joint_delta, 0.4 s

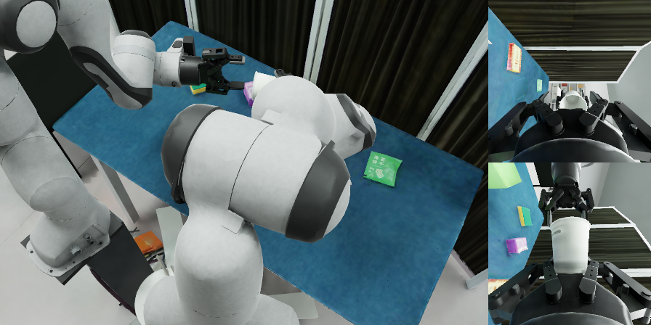R joints 25 6 -14 -145 129 108 68, 530 14 269, 53 85 0, 1 0 100, 51. L joints -13 2 21 -153 -115 101 22, 502 109 261, 57 -82 -1, 1 -1 100, 85. Camera -84 -366 1062, 41 33 -85, 62 -78 0

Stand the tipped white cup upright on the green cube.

R499515502512506496495501 L499492500498498503494500
